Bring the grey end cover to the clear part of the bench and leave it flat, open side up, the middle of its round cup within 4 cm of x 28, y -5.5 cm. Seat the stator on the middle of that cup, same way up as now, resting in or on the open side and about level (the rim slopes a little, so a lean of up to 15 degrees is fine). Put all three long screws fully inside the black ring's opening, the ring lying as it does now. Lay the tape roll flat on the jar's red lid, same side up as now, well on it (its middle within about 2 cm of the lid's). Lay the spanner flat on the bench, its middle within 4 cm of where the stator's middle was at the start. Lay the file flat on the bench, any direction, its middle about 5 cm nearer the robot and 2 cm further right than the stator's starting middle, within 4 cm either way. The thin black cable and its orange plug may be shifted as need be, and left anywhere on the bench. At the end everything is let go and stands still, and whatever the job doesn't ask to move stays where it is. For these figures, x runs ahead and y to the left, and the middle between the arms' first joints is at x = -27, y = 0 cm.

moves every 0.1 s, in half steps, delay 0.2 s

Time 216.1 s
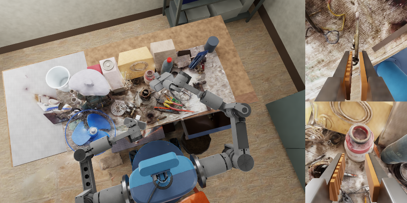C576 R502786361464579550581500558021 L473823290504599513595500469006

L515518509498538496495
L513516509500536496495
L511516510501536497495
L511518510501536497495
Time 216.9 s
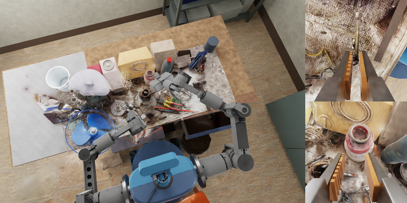C576 R502786361464579550581500558020 L479831295514599508558498419006

L508512507503526497495
L508512507502524499495
L507510506502522499495
L506508504503518497495
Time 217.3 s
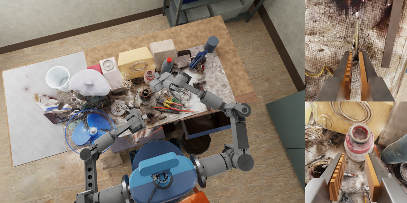C576 R502786361464579550581500558020 L480833297517598507542499409006

L503508503503512497495
L502506504502508499495
hold
hold
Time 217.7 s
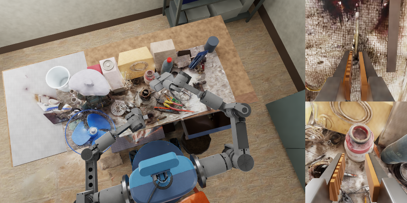C576 R502786361464579550581500558020 L481835298520598506530500405006

hold
hold
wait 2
L500500500500502500514
L500500500500502500509
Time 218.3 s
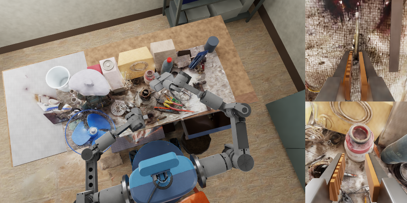C576 R502786361464579550581500558020 L481835298520598506530500404006

hold
hold
hold
hold
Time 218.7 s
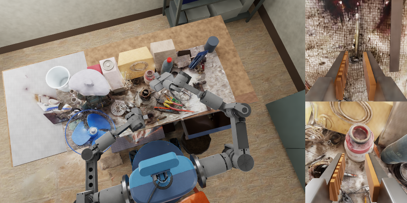C576 R502786361464579550581500558020 L481835298520598506529500404015

hold
L500486500
L500472500
L474464492500486500500
L449458484498470501500
L438458484498468501500
L441458485499470498500
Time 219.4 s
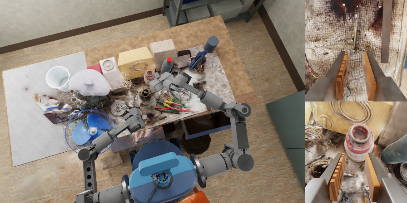C576 R502786361464579550581500558020 L477828296520598508539499408015

L441456485499470498500
L438456484500468500500
L465476492500482500500
L491496500
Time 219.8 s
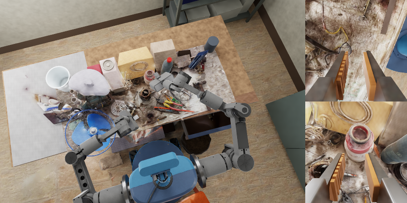C576 R502786361464579550581500558020 L464818292518598511561498420015

hold
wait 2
L498502501500492500500
L495504502498484501500
L491506504498478501500
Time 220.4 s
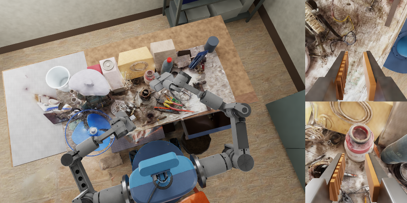C576 R502786361464579550581500558020 L462818292517598511563498422015

L490506507498472501500
L488508508498468501500
L486510508498464501500
L484510507498460501500
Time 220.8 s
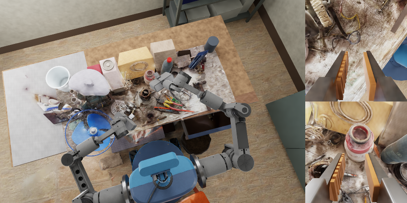C576 R502786361464579550581500558020 L461819293515598513577497436015

L484510507498456501500
L483510510498454501500
L483510510500454500500
L482510508500452500500
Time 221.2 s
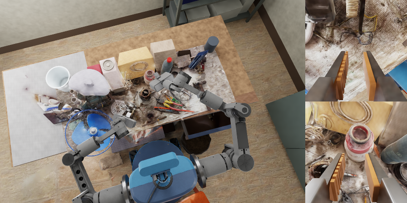C576 R502786361464579550581500558020 L457821295509598516595496469015

L480510509500452500500
L483510510502454499500
L484508509504456498500
L485506507504460498500
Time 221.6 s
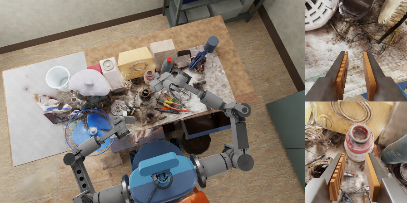C576 R502786361464579550581500558020 L453823297504598518600496502015

L485506507501462497500
L485506507501466497500
L489506505504472498500
L491504504504476498500
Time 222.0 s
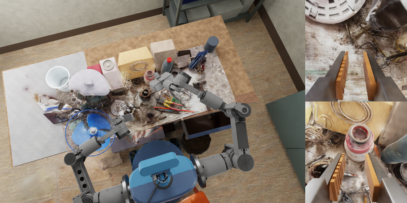C576 R502786361464579550581500558020 L449825299499598520593494536015

L493502503502482499500
L496502502500492500500
hold
hold
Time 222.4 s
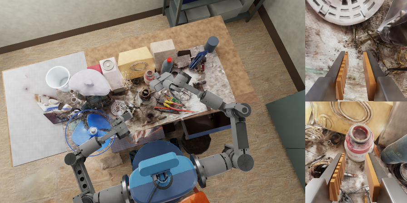C576 R502786361464579550581500558020 L448826300497598521588492547015

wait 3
R498502496499498498500
R494514487499492494500
R488530474497484488500
R484542459495478485500
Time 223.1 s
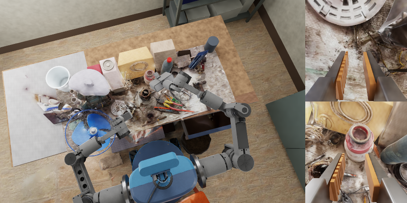C576 R502786360464579550580499560020 L448826300497598521588493548015

R480552446495470480500
R477558436495462478500
R475562426492458477500
R474566418490456478500
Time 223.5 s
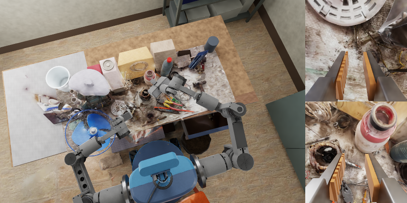C576 R498796350466585540565491575020 L448826300497598521588493548015

R475566410491452480500
R478562407489450481500
R479556406490450483500
R481550405489450485500
